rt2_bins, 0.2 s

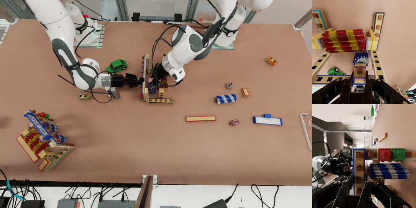R 444 -57 175, 0 100 0, 0 0 -100, 32. L 445 -5 184, 1 -49 -87, 100 1 1, 32. Camera 839 24 935, -32 0 -95, -1 100 0

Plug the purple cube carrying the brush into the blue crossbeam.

0 128 128 128 128 128 128 254 128 128 128 128 128 128 254
